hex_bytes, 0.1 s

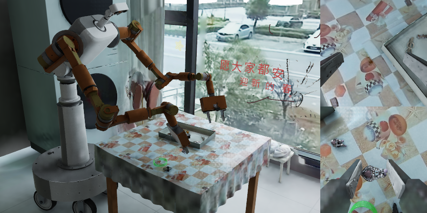R 133 812 1560, 38 91 14, 34 0 -94, 32. L 352 786 1903, 17 85 -50, -95 0 -32, 84. Camera 881, 0 34 94, 100 0 0

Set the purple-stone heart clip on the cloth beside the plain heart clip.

80B7F7801800800800A92800800800800800800004
